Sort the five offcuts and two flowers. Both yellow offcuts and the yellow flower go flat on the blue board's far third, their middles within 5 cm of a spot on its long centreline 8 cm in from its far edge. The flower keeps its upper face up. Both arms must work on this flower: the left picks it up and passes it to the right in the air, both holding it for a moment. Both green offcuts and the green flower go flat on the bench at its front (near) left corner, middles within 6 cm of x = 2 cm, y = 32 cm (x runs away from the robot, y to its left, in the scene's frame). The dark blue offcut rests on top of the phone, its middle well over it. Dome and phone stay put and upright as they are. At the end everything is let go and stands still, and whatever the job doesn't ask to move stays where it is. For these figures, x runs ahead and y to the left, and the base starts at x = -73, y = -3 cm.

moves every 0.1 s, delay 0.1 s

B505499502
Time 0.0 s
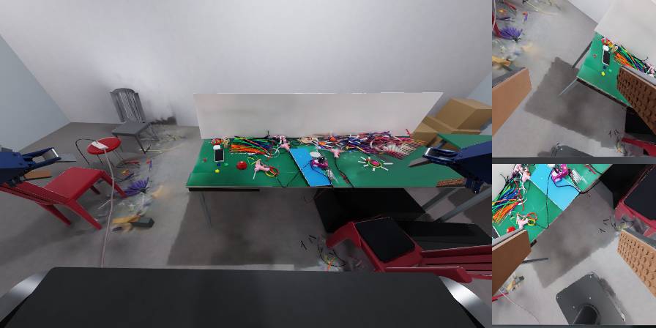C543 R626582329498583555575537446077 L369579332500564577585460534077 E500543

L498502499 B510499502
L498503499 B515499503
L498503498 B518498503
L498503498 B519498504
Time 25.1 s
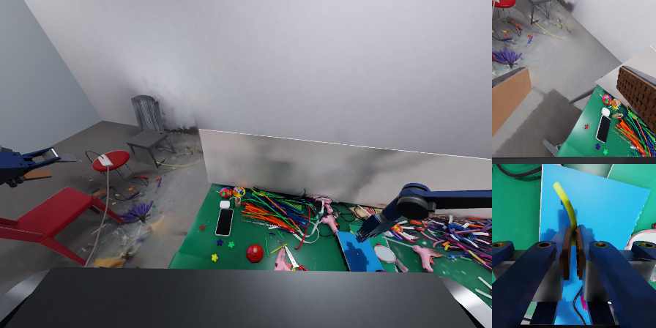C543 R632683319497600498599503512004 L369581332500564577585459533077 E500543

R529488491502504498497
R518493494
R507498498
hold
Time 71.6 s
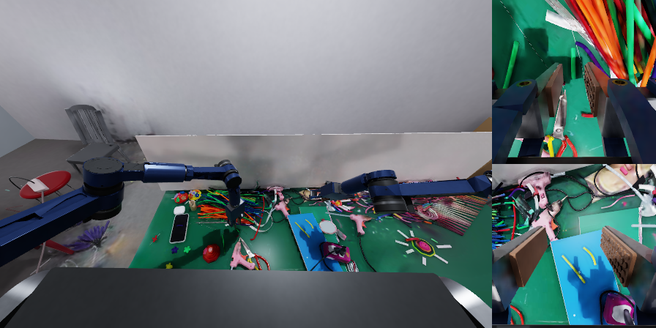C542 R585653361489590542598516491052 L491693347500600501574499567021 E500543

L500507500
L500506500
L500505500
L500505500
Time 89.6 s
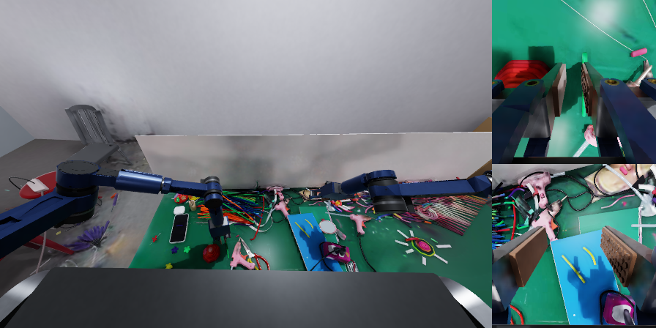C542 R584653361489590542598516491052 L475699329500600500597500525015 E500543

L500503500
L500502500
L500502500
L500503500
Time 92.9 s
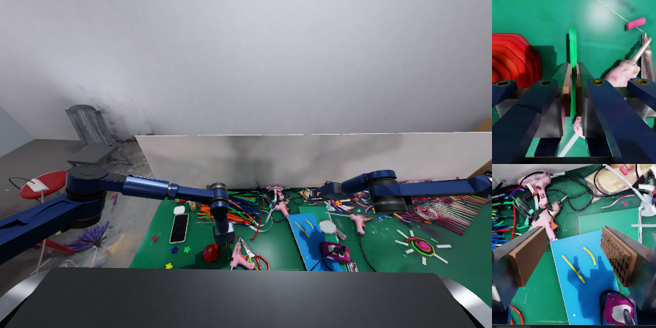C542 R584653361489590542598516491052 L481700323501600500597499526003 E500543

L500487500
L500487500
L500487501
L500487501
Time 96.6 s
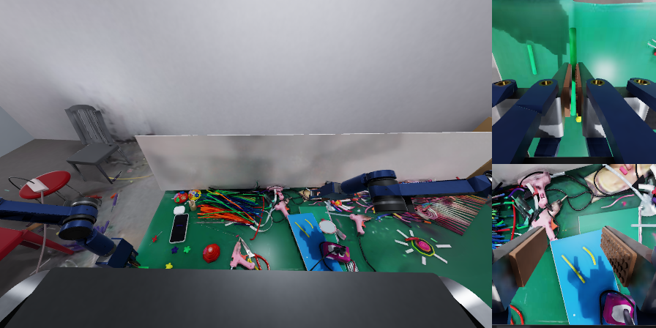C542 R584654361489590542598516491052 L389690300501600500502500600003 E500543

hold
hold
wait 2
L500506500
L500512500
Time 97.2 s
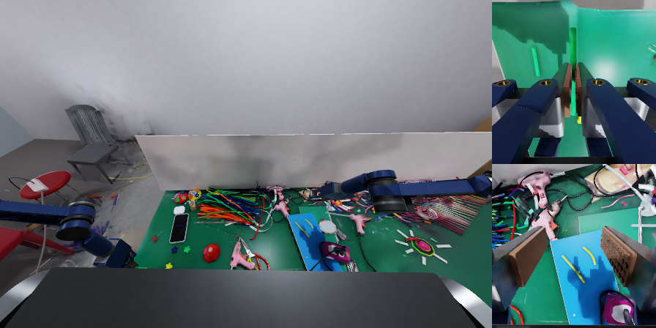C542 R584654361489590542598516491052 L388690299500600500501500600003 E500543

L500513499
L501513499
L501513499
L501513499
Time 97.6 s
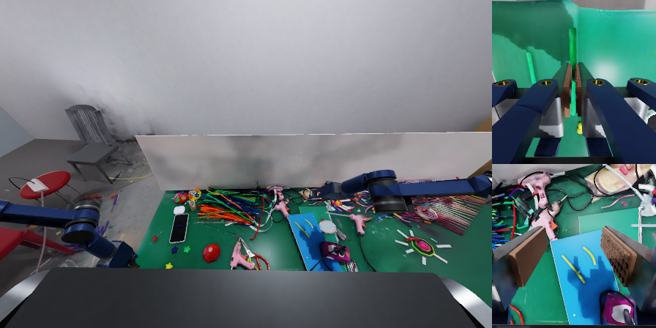C542 R584654361489590542598516491052 L388695299500600500501500600003 E500543

L500513500
L500513500
L500513499
L501512499
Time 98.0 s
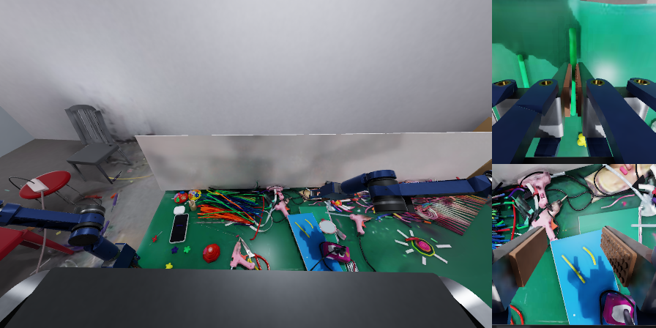C542 R584654361489590542598516491052 L387701299500600500501500600003 E500543

L501506499
L500504500
L500505500
L500503500500499500514
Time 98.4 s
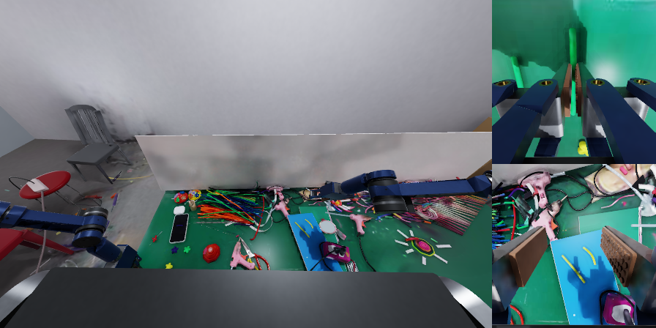C542 R584654361489590542598516491052 L388704299500600500501500600003 E500543

L500501500500499500511
L500500500500500500508
hold
hold
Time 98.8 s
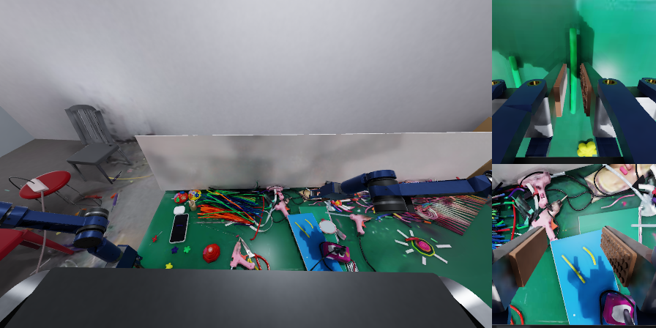C542 R584654361489590542598516491052 L388704299500600500501500600013 E500543

hold
L500495500
L500490500
L501489500500500499508
L500489501501500500508
L499489500501500500516
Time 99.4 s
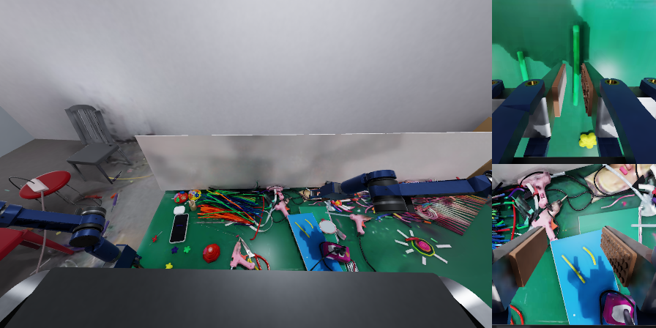C542 R584654361489590542598516491052 L388701298501600500501500600017 E500543

L500489500500500500512
L499489501500500500517
L500488501500500500512
L499493500500500500507
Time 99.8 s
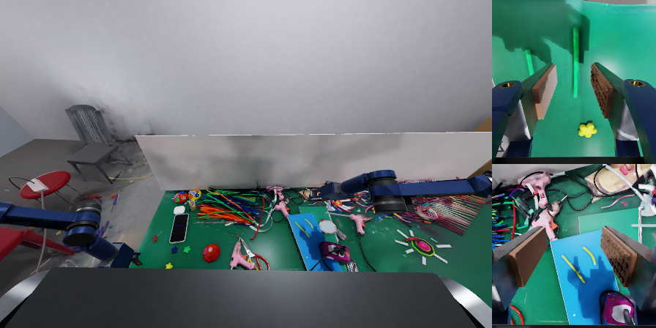C542 R584654361489590542598516491052 L388696298501600500501500600037 E500543

hold
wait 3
L502501501500501500500
L504502503500504500500
L508502506500509500500
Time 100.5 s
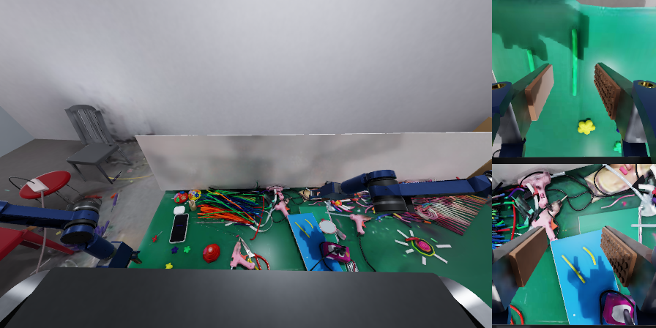C542 R584654361489590542598516491052 L388694299501600500502500600041 E500543

L511503510500513500500
L515504512500515499500
L519504514500518499500
L522503516500521500500
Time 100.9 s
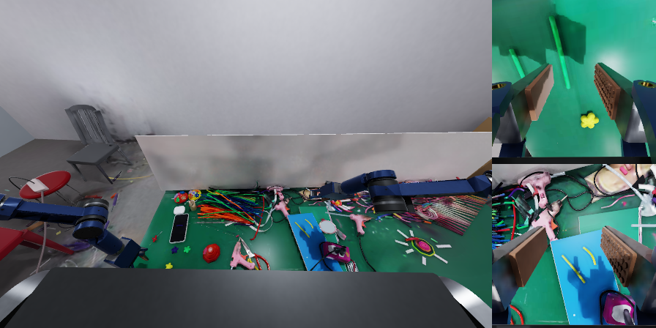C542 R584654361489590542598516491052 L393696303501600500524500597041 E500543

L525503517501523500500
L527502518501525499500
L529501518500526499500
L531501517500527499500
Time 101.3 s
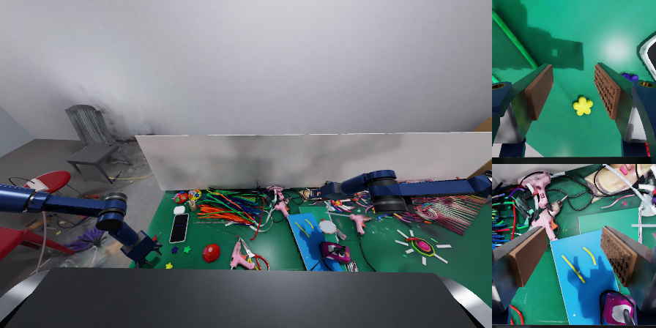C542 R584654361489590542598516491052 L404697310501600500558499581041 E500543

L530500516500527500500
L531498515500526500500
L531497515501525499500
L530497513501525500500
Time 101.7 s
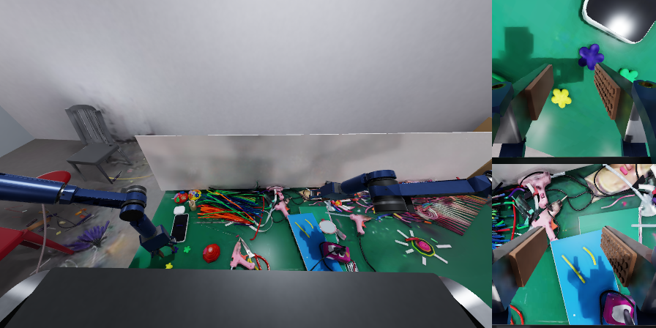C542 R584654361489590542598516491052 L416696317501600500586499551041 E500543

L526496511500523500500
L525496509500520500500
L521497507500517500500
L517497506500514500500
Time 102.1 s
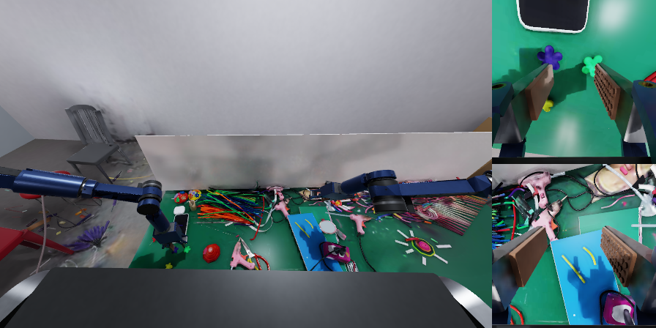C542 R584653361489590542598516491052 L427695321501600500598499519041 E500543

L511497505500510500500
L507498502500506500500
L503500501
hold
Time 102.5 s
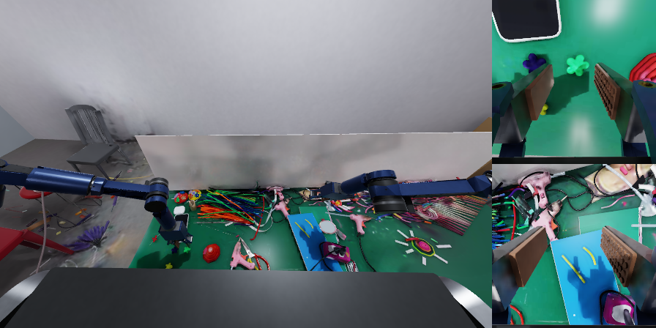C542 R584653361489590542598516491052 L431694323501600500600499506041 E500543

hold
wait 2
L500502500500493500500
L500504499500485500500
L500505499500484500500
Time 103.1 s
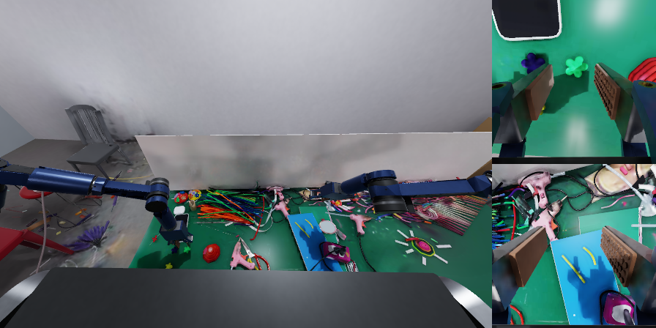C542 R584653361489590542598516491052 L431694323500600500599500514041 E500543

L500505499500484500500
L500505499500485500500
L501505499500488500500
L501504499500490500500
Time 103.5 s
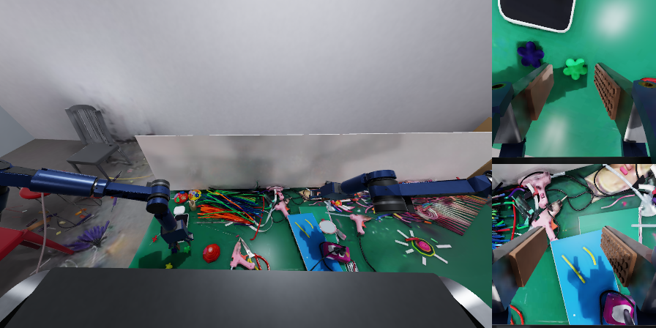C542 R584653361489590542598516491052 L431696323500600500593500537041 E500543

L500504499500490500500
L500504499500490500500
L500503499500491500500
L500502499500494500500
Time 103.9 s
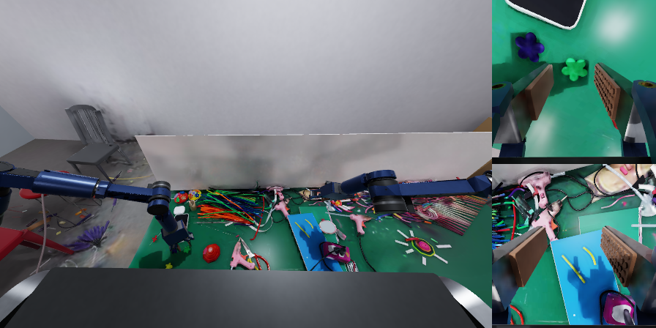C542 R584653361489590542598516491052 L432698322500600500586500551041 E500543

L500502500500494500500
L501503500500492500500
L501503499500492500500
L500502499500492500500
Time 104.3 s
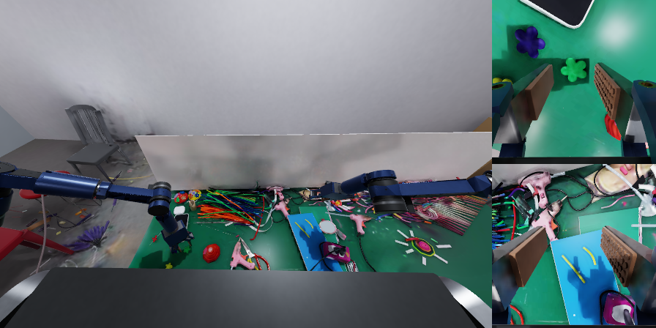C542 R584653361489590542598516491052 L432699322500600500580500560041 E500543

L500502500500495500505
L500503500500498500505
L500503500500498500500
L500502499
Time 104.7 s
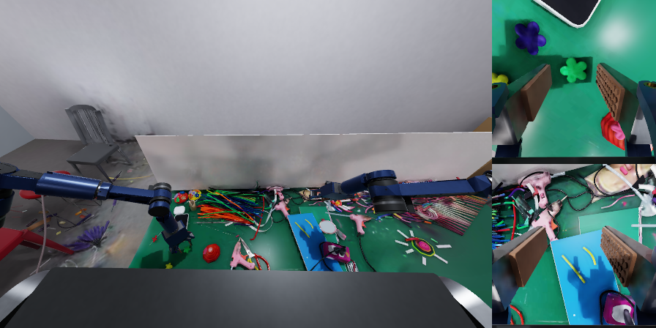C542 R584653361489590542598516491052 L432700322500600500576500565045 E500543

L500502499500498500500
L500503500500497500500
L500503500
L500502499500498500500
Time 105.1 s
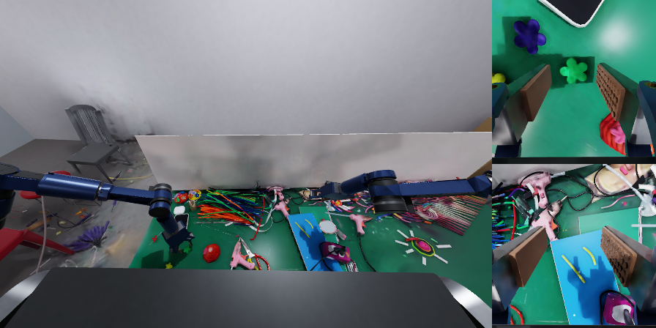C542 R584653361489590542598516491052 L432701322500600500574499568045 E500543

hold
hold
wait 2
L501504499500502500500
L503508498500504500500
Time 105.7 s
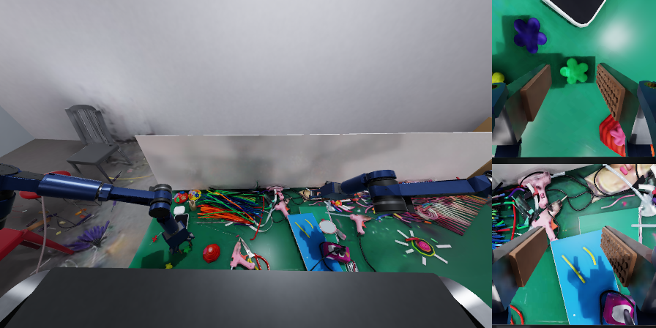C542 R584653361489590542598516491052 L432702322500600501573499568045 E500543

L502506498
L500504499
L500504500
L500504500
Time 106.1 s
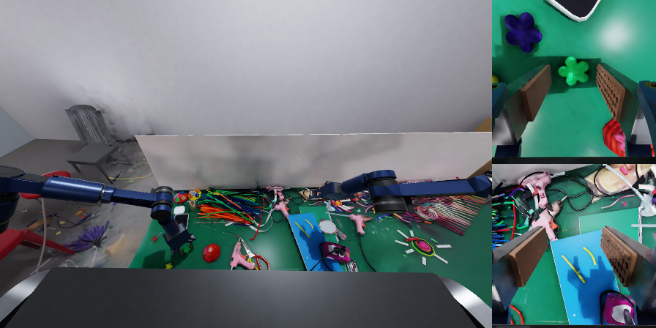C542 R584653361489590542598516491052 L432704322500600500575499567045 E500543

L500502500500500500495
L500500500500500500495
L500500500500500500492
L500500500500500500492
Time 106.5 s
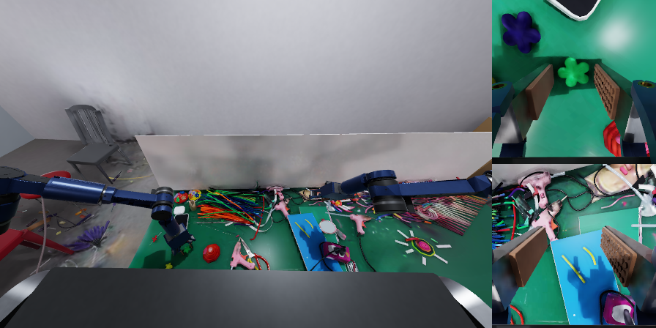C542 R584653361489590542598516491052 L432705322500600500575499567039 E500543

L500500500500500500492
L500500500500500500492
L500500500500500500492
L500500500500500500492
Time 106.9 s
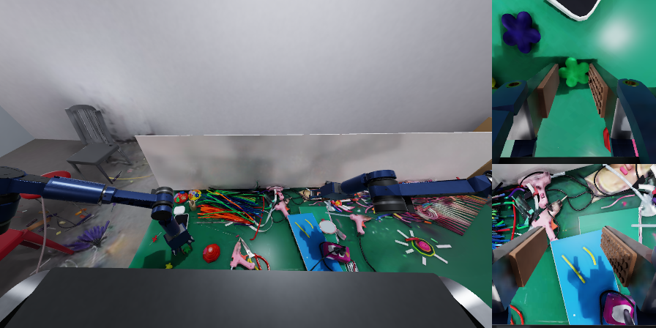C542 R584653361489590542598516491052 L432705322500600500575499567029 E500543

L500500500500500500495
L500500500500500500495
L500495500500500500506
L500489500
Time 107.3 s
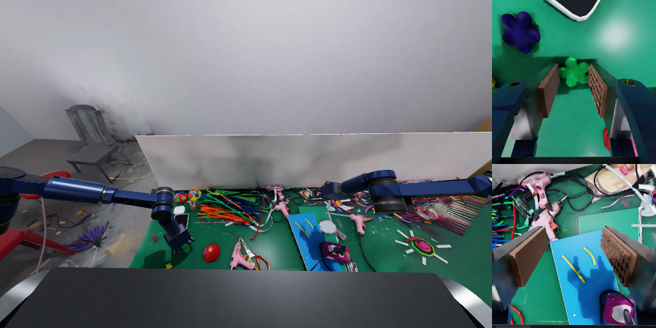C542 R584653361489590542598516491052 L433704321500600500575499566029 E500543

L500487500
L500487501
L500487501
L500487501
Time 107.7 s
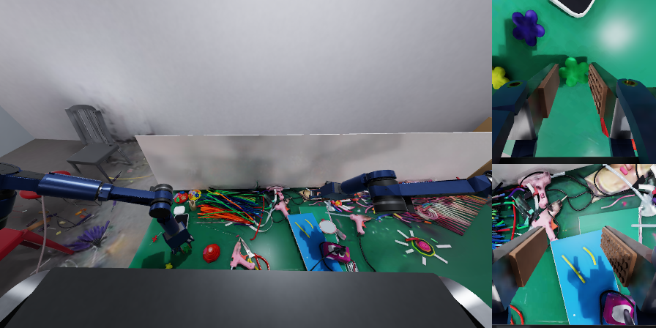C542 R584654361489590542598516491052 L433699321501600500575499566029 E500543

L500487501
L499487501
L500493500
hold
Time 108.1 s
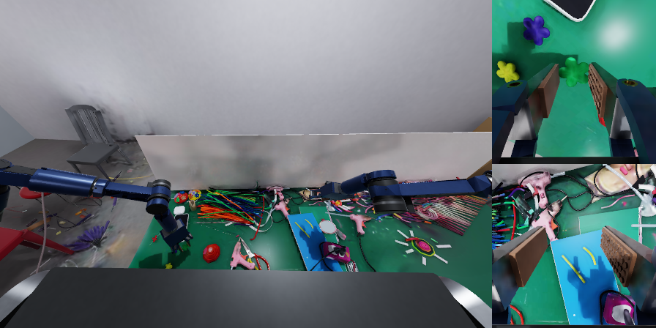C542 R584654361489590542598516491052 L433694321501600500575499566029 E500543

hold
hold
L496501499500501500500
L487503495500505500500
L475505490500510499500
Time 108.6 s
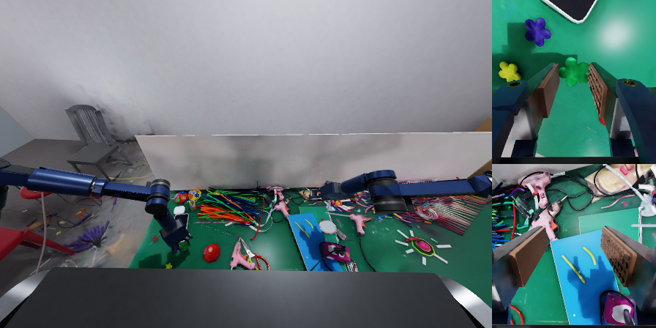C542 R584654361489590542598516491052 L432694321501600500576499564029 E500543

L464506484500513499500
L456505478500516500500
L453503473500519501500
L451501468500520501500
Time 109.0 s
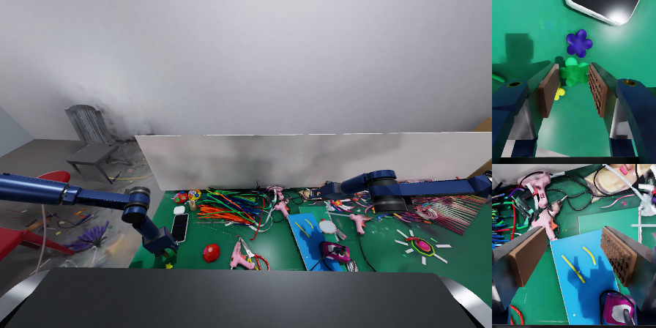C542 R584654361489590542598516491052 L416696313502600501590498544029 E500543

L452497465500520501500
L456494466500519501500
L462493468499518501500
L468492473499515502500
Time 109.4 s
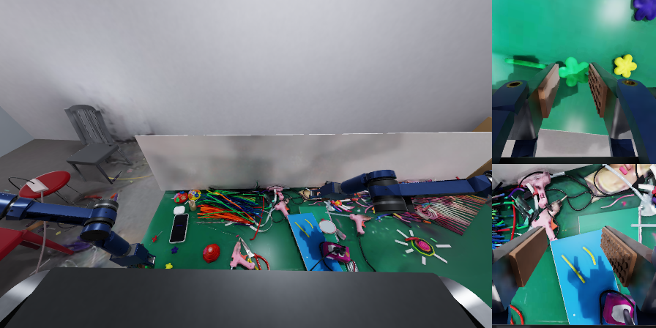C542 R584654361489590542598516491052 L398694300502600501599498514029 E500543

L478493478500512501500
L487495487500507500500
L495498495
hold
